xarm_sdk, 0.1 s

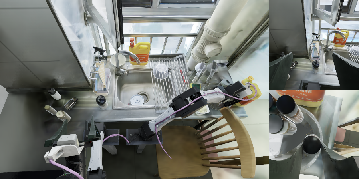R 179 -670 102, 16 -74 -65, -98 -21 1, 37. L -38 131 459, 98 11 18, 11 -99 0, 87. Camera -193 -47 962, 48 -3 -88, -3 -100 2
right.set_servo_cartesian([179.4, -670.5, 102.3, 179.4, -49.5, -77.3])
right.set_gripper_position(366)
left.set_servo_cartesian([-37.6, 131.0, 458.8, -0.5, -79.6, -173.3])
left.set_gripper_position(850)

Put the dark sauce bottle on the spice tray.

right.set_servo_cartesian([183.0, -663.0, 90.5, 179.7, -48.0, -75.4])
right.set_gripper_position(0)
left.set_servo_cartesian([-37.4, 131.0, 458.6, -0.9, -79.8, -173.0])
